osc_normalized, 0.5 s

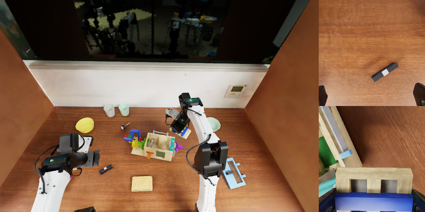R 432 -160 190, 15 21 -97, 83 -56 1, 66. L 246 283 199, 48 0 -87, 2 -100 0, 84. Camera -57 -32 886, 69 -3 -73, -1 -100 3

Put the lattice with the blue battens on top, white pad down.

[-0.330, 0.291, 0.102, -0.012, -0.018, 0.152, -0.17, 0.000, 0.000, 0.000, 0.000, 0.000, 0.000, -0.79]
